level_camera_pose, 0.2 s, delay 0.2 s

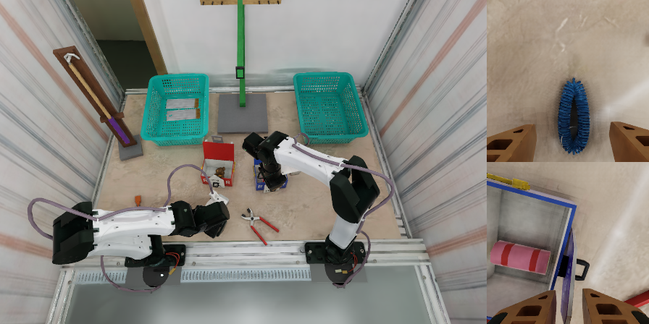R 93 860 403, 10 99 3, 37 -1 -93, 16. L -114 911 283, 20 91 36, 85 1 -52, 49. Camera 950, -1 87 49, 100 1 0
R523715351510599503537499407016 L471728321520591536585501448049

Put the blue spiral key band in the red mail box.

R523715350510599503538499408000 L472735321521591535585501447048
